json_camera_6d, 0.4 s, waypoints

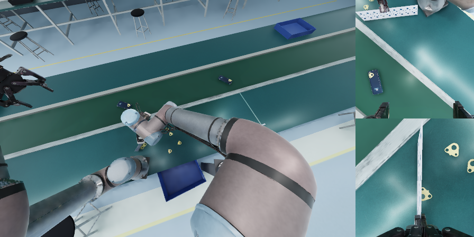R -226 96 727, -6 34 94, 90 42 -10, 2. L -582 -86 426, 3 38 92, -55 78 -30, 88. Camera 778, -3 -39 -92
{"right": {"position": [-0.226, 0.096, 0.727], "rotation": [0.427, -0.842, 0.329, 0.903, 0.420, -0.096], "gripper": 0.002}, "left": {"position": [-0.582, -0.086, 0.426], "rotation": [0.837, 0.494, -0.236, -0.547, 0.780, -0.304], "gripper": 0.088}}

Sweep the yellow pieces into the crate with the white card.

{"right": {"position": [-0.223, 0.096, 0.726], "rotation": [0.410, -0.849, 0.333, 0.910, 0.404, -0.090], "gripper": 0.000}, "left": {"position": [-0.582, -0.086, 0.427], "rotation": [0.837, 0.493, -0.237, -0.546, 0.780, -0.305], "gripper": 0.088}}
